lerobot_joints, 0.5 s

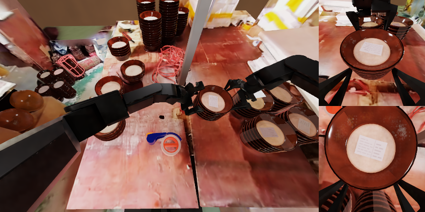R joints -48 55 58 -75 -28 75 21, 507 -309 155, -2 45 -89, 100 7 1, 98. L joints 43 -11 -72 77 40 -25 -24, 498 -163 154, 7 -87 -50, -100 -6 -3, 96. Torso joints 20. Base. Camera 217 28 599, 50 0 -87, 0 -100 0
{"right_j1.pos": -48.5, "right_j2.pos": 55.2, "right_j3.pos": 58.4, "right_j4.pos": -75.5, "right_j5.pos": -28.0, "right_j6.pos": 74.8, "right_j7.pos": 20.8, "right_grip.pos": 98, "left_j1.pos": 43.3, "left_j2.pos": -10.9, "left_j3.pos": -72.3, "left_j4.pos": 77.2, "left_j5.pos": 40.4, "left_j6.pos": -25.4, "left_j7.pos": -23.9, "left_grip.pos": 96, "t1.pos": 20.0, "forward.pos": 0.0, "left.pos": 0.0, "turn_left.pos": 0.0}

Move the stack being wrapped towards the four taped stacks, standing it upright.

{"right_j1.pos": -47.9, "right_j2.pos": 56.7, "right_j3.pos": 60.1, "right_j4.pos": -75.3, "right_j5.pos": -18.1, "right_j6.pos": 74.1, "right_j7.pos": 8.6, "right_grip.pos": 96, "left_j1.pos": 42.1, "left_j2.pos": -5.5, "left_j3.pos": -73.4, "left_j4.pos": 73.2, "left_j5.pos": 37.9, "left_j6.pos": -24.8, "left_j7.pos": -19.8, "left_grip.pos": 94, "t1.pos": 20.0, "forward.pos": 0.0, "left.pos": 0.0, "turn_left.pos": -0.1}
